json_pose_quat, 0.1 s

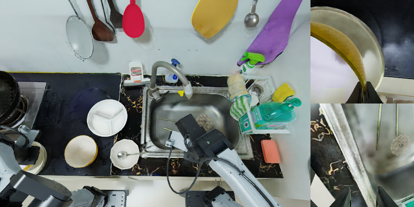R 197 -141 322, 19 -8 -98, 94 -28 20, 27. L 156 503 280, 2 18 -98, -2 -98 -18, 6. Camera 63 14 1003, 43 -1 -90, 1 -100 1
{"right": {"position": [0.197, -0.141, 0.322], "rotation": [0.091, 0.799, 0.592, 0.051], "gripper": 0.027}, "left": {"position": [0.156, 0.503, 0.280], "rotation": [0.093, -0.996, 0.010, -0.007], "gripper": 0.006}}

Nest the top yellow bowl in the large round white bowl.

{"right": {"position": [0.200, -0.209, 0.324], "rotation": [0.088, 0.792, 0.601, 0.064], "gripper": 0.028}, "left": {"position": [0.149, 0.494, 0.250], "rotation": [0.062, -0.998, 0.007, 0.005], "gripper": 0.000}}
